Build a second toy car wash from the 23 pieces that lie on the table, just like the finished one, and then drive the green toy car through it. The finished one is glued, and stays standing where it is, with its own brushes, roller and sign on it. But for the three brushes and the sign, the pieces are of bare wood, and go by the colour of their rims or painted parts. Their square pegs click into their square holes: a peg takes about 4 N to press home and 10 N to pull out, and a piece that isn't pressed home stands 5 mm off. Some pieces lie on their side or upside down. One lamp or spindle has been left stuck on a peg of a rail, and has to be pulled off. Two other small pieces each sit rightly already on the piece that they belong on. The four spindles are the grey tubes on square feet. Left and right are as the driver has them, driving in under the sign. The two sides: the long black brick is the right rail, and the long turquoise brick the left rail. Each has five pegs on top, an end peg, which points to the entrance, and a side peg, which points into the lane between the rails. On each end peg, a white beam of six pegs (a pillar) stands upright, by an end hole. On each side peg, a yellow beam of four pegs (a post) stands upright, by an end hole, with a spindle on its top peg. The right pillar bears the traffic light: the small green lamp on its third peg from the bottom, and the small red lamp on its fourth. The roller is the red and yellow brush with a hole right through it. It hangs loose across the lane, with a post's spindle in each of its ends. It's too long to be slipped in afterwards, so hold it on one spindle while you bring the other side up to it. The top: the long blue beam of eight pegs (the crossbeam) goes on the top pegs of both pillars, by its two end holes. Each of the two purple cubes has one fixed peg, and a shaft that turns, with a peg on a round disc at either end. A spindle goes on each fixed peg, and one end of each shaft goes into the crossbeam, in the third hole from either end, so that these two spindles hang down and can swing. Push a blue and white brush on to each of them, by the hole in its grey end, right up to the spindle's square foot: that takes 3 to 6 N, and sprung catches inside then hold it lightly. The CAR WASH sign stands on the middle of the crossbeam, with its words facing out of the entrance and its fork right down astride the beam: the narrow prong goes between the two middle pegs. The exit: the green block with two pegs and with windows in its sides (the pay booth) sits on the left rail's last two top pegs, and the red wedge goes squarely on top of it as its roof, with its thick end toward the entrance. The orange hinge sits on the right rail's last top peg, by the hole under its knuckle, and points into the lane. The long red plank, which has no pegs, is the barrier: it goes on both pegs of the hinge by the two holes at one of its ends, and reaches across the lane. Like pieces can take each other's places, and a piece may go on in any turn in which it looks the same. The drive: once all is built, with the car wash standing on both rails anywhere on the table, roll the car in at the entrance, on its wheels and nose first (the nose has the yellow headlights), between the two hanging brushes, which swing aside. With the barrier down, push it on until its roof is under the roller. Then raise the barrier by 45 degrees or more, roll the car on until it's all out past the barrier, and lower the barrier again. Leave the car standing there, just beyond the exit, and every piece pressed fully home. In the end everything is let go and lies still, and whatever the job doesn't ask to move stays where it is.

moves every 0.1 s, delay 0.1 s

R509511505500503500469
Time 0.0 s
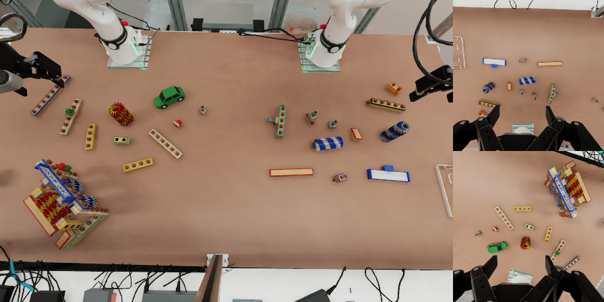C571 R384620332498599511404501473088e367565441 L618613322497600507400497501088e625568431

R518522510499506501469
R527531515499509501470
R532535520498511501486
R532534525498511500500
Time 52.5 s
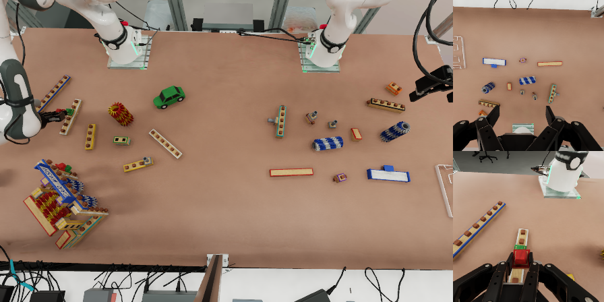C571 R312719371512573568599494489032e360593399 L618613322497600507400497501088e625568431

R493511503504504506490
R496511503503503504490
R497511504503503504490e511515489
R496511504502504504490e513516489
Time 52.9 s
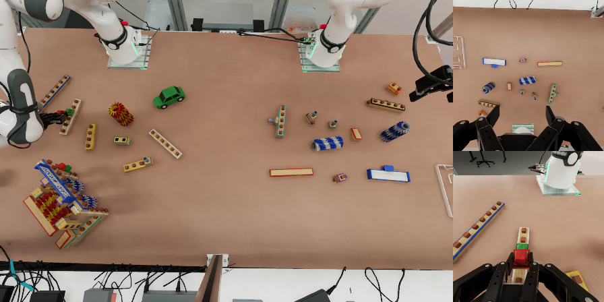C571 R311722370512572569599496487032e362597396 L618613322497600507400497501088e625568431

R494509504502503504490
R494507504502501503490
R494505505502501502490
R494503505
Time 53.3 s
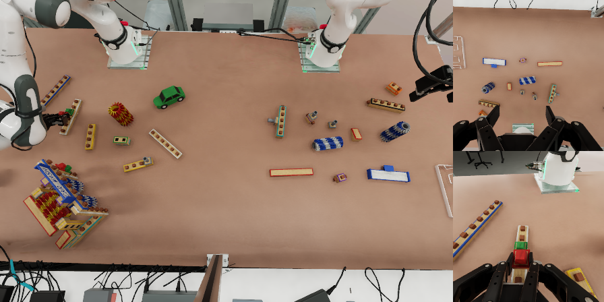C571 R312724370511571569599499485032e365600395 L618613322497600507400497501088e625568431

R494502505
R494502505
R495502505
R497502504
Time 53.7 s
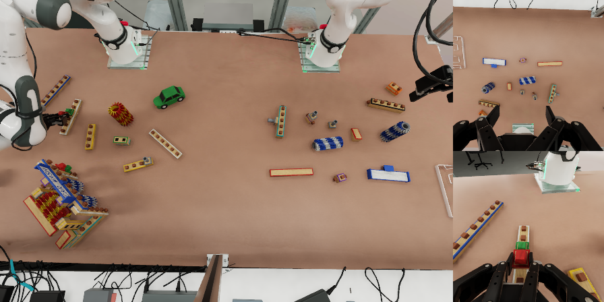C571 R310724371511571569599500484032e365600394 L618613322497600507400497501088e625568431

R499502502
hold
hold
hold
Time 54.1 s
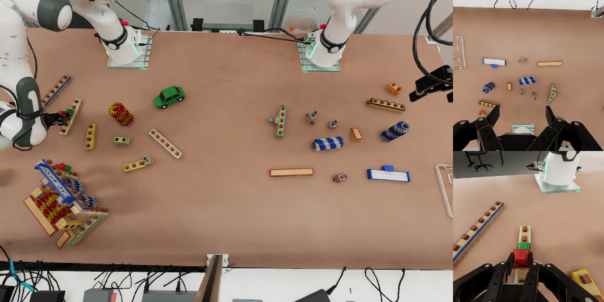C571 R310724371511571570599500484032e365601393 L618613322497600507400497501088e625568431

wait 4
R500502499
R500504497
R500506495500499501490
R500508494e509513492
R501508495e512514492
R500507497
R498504500
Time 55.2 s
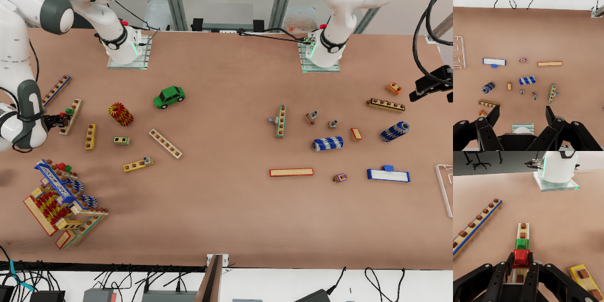C571 R310726370512571569599499483032e366603392 L618613322497600507400497501088e625568431

R498502500
Re514509496
R499499501e515509496
R498499501
